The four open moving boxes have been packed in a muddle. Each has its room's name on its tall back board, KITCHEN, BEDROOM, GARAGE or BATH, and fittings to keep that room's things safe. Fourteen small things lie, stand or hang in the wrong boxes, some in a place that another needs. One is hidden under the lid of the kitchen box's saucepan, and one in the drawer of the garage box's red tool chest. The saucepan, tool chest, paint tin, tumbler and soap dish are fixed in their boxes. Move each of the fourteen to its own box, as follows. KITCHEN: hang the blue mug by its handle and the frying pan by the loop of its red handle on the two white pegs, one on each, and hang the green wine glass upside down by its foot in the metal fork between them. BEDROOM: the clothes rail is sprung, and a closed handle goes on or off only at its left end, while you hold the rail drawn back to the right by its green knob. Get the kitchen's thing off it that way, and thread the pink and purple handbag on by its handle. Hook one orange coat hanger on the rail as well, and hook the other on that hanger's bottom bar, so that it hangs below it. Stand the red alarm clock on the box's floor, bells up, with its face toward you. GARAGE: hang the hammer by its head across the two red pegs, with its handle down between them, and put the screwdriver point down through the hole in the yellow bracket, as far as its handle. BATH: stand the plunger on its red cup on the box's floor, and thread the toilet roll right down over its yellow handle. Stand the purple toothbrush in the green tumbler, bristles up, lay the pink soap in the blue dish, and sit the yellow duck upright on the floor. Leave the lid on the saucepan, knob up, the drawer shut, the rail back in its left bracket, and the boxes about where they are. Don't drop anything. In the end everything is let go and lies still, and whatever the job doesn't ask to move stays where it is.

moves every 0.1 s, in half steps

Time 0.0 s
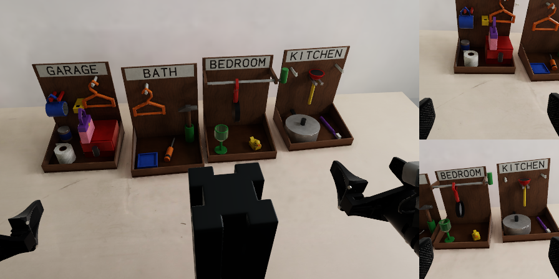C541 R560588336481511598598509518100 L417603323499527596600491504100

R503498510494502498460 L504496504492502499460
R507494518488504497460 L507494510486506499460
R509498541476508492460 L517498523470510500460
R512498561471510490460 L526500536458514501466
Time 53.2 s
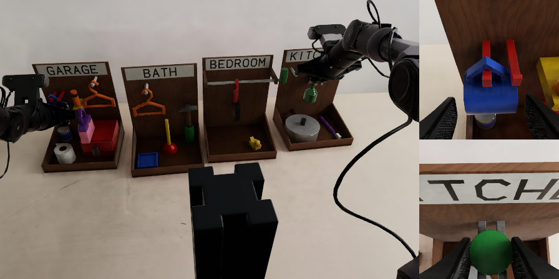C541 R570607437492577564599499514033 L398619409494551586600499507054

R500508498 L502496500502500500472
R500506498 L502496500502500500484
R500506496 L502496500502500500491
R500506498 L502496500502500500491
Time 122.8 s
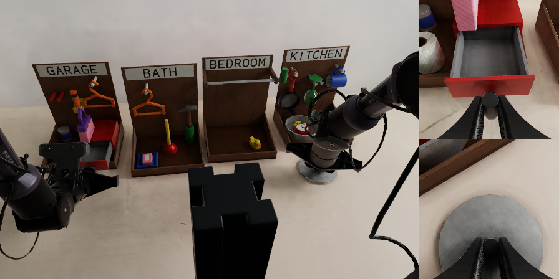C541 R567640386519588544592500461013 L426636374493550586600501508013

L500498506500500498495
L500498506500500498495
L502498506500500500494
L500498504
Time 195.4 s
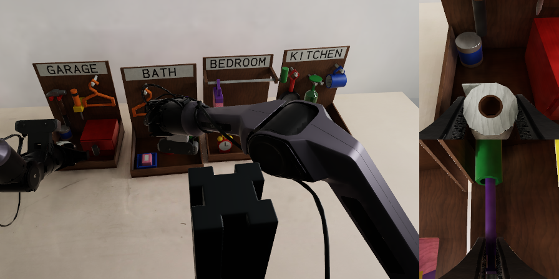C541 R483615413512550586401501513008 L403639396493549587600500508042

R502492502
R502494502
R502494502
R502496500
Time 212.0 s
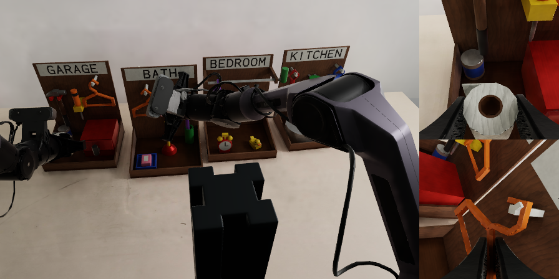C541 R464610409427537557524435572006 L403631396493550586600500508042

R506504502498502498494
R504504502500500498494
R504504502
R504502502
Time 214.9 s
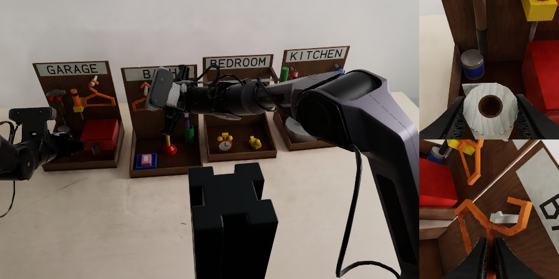C541 R464605410428538558524435572006 L403631396493550586600500508042

R498504498
R498504498
R498504498
R498504498
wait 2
R499510488498498500494
R501516478
R507518458496500500494
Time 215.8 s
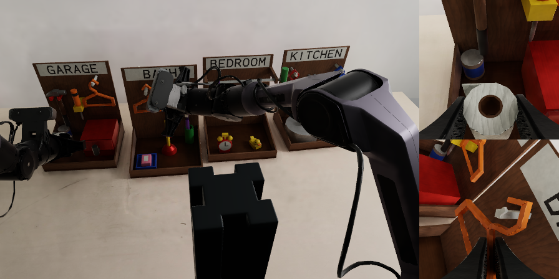C541 R465607408428539558523435573006 L403631396493550586600500508042

R510516443494502502494
R532508434486510497494
R556506431479516491494
R596500444469534484494
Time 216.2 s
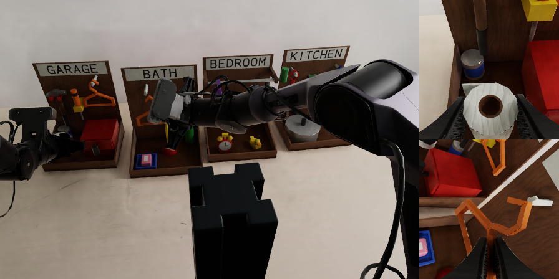C541 R470607397433546558525440576006 L403631396493550586600500508042

R625500458463550480494
R646502467463564480494
R654504470467572480494
R654504472479578481494
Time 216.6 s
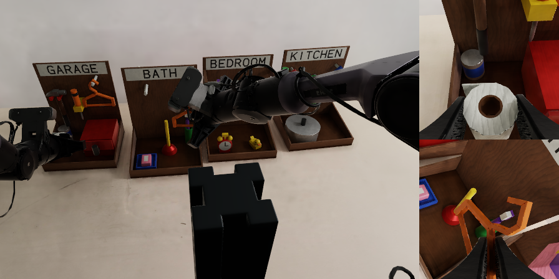C541 R493605392461564566545450574006 L403631396493550586600500508042

R658502476489580479494
R651492490503580482494
R642486499513580487494
R625500526521578487494
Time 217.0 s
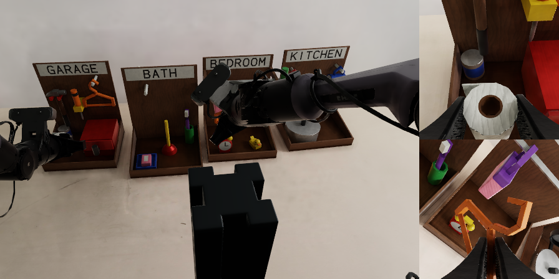C541 R514602390497564577568445548006 L403631396493550586600500508042

R611514545525576484494
R576526573533570486494
R544526591543564489494
R519510579542548495494
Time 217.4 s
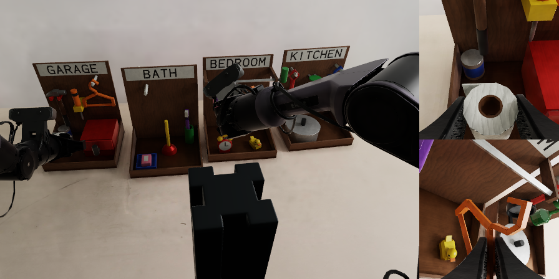C541 R525605402532548582576435509006 L403631396493550586600500508042

R510494561538534498494
R506490532524520498494
R505494514512510497494
R506500504504504496494
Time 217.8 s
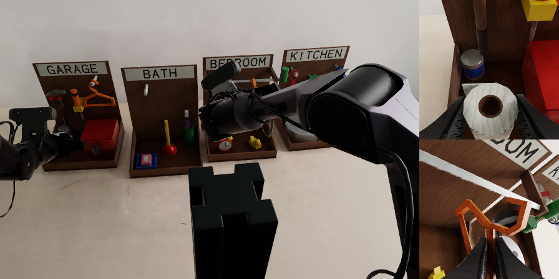C541 R526604408541538583576436492006 L403631396493550586600500508042

R506504500
R506504500
R504504500502502494494
R504506500
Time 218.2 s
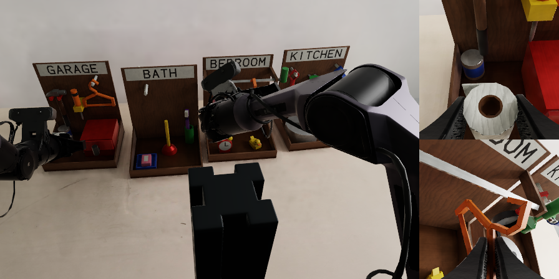C541 R526604408541537583576435491006 L403631396493550586600500508042

R504504500
hold
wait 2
R501502510498498500494
R503504520498496500494
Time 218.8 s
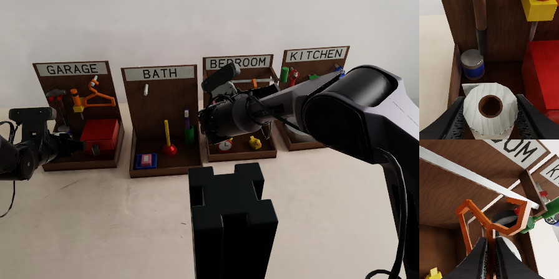C541 R526604408542536583575434491006 L403631396493550586600500508042

R500502530
R502500538
R500500532498498500494
R496500526
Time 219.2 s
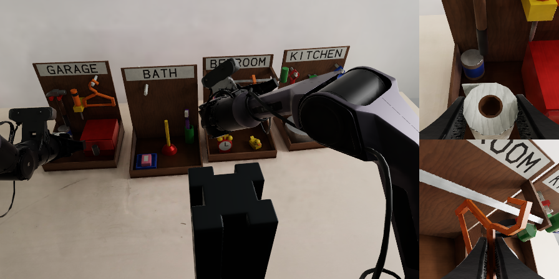C541 R526604413542535584575434491006 L403631396493550586600500508042

R495502522
R495502514500500502494
R497502508
R500508504
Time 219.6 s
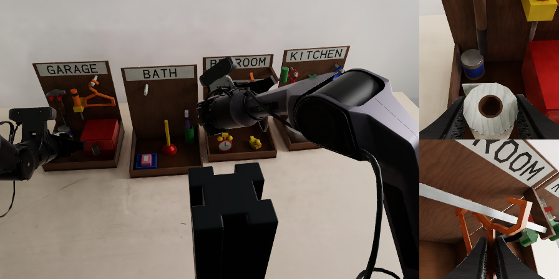C541 R525604414542535584574434491006 L403631396493550586600500508042

R502514500
R502516500
R502516500
R502516502
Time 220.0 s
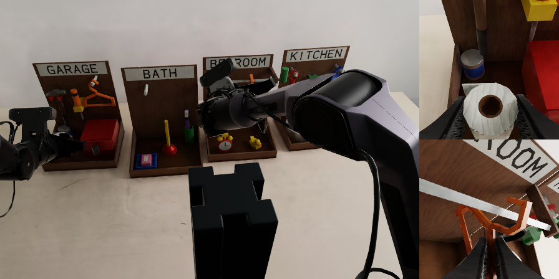C541 R525605414542535584575435490006 L403631396493550586600500508042

R502514502
R502512500
R502508500
R502506500
R502506500
R502508500
R502506500
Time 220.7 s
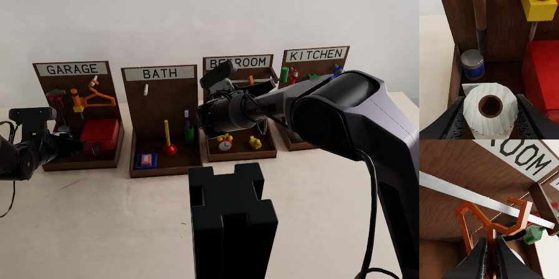C541 R525606414542535584575435490006 L403631396493550586600500508042

R502506500
R502504502
hold
hold
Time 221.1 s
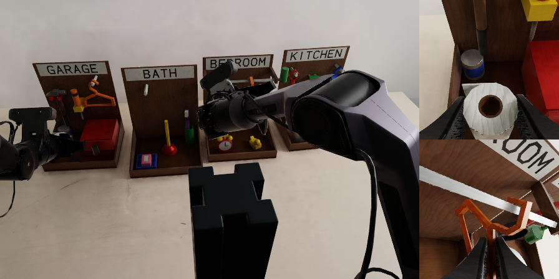C541 R525607414542536584575435491006 L403631396493550586600500508042

hold
hold
hold
R500500500500500498535 L507490484498502500490
R500500500500500498535 L514482469
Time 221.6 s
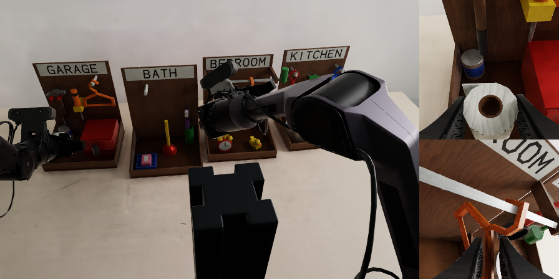C541 R525607415541536584575435491023 L403630395493549587600500508042

R500500500500500498526 L542452469500508500490
R500500500500500498507 L570428474502514500490
L605432483502522500490
L627448486498528500490
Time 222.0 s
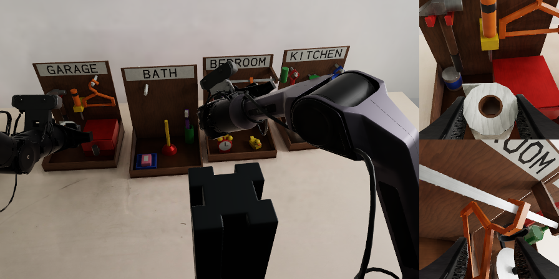C541 R525607415541536584575434491039 L415618392500546589600500500042

R499490484 L641466491496532500490
R498482470500504500500 L645476493494534500490
R489478455498502500500 L646474501496534502490
R479472445498500502500 L646468505496534500490
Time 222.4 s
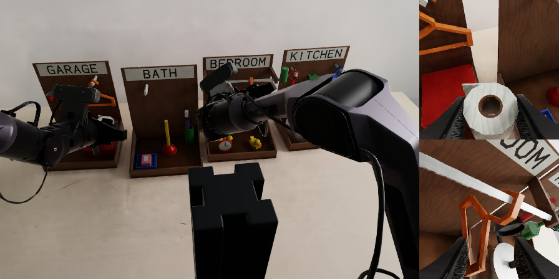C541 R525606411542536583574433491039 L439614392517548586598500480042

R484484439486496507500 L648478511496532502490
R494496437475492512500 L647492513494532502490
R513522447460482524500 L632500532494526504490
R525546455448474535500 L615508547494520504490
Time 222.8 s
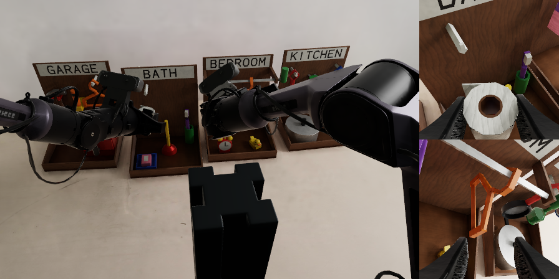C541 R525606402534551579578438506039 L462610396531548582593500464042

R532568462445468545500 L573504555496510502490
R534578462449468553500 L541498555500504502490
R526584470460468558500 L516500535
R517582477472472562500 L507506518
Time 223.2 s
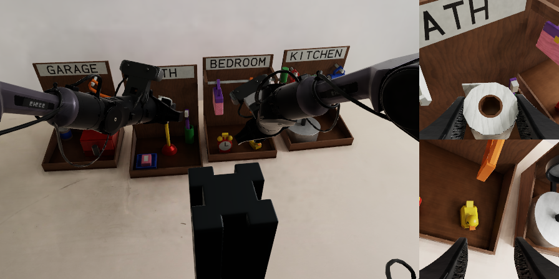C541 R534620396506577563588466533039 L469609404534547581592500462042

R502574500488476563500 L504510506
R491564519502480562500 L502512504
R484542533511486551500 L502510502
R482522537518492537500 L502510502
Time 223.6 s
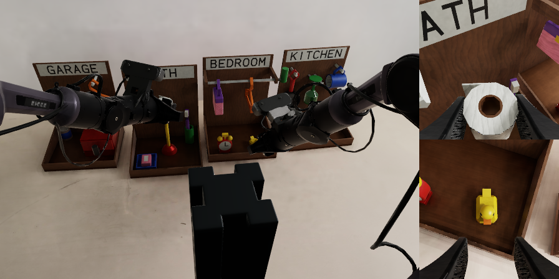C541 R535632398477577560590494543039 L469609404534548581592501461042

R484502529515498523500 L502508502
R489492519511500513500 L502504502
R491490509505500508500 L500502500
R494492506504500506500
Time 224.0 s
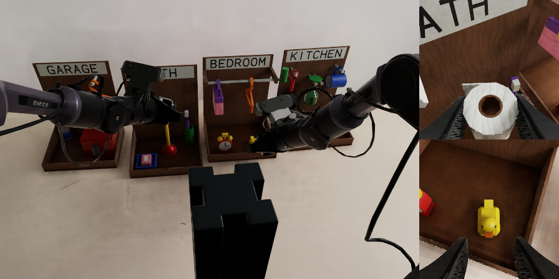C541 R534632400472573563590497543039 L469610404533549581592501461042

R496494506504502506500
R496492506504502506500
R496494504
R498498502
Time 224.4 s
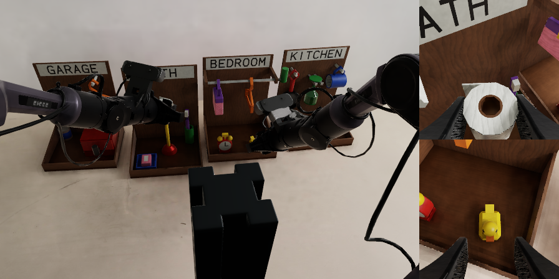C541 R533632401471571564590499543039 L469610404533549581592501461042

hold
hold
hold
R485506517502498500500 L500506500
